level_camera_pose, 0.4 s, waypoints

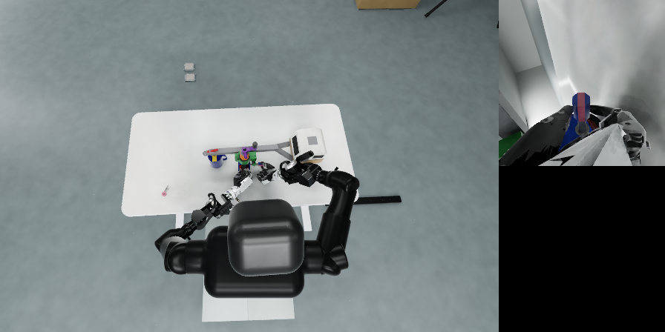R 79 1164 442, -48 40 79, -1 89 -46, 19, tips -17 122 198, -18 161 214, -29 117 165, -49 121 160, -70 124 156. L -11 1161 402, -1 51 86, 100 -3 3, 24, tips 19 108 206, 21 162 209, 30 114 158, 51 119 153, 72 125 149. Camera 1207, 1 94 35, 100 -1 0
R520791361452540579499589454019t500500500i500500500m500500500r500500500l500500500 L497790351499551586600497503024t500500500i500500500m500500500r500500500l500500500

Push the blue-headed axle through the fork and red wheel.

R519791361452539578498589455000t500499500 L497790351499551586600497503000
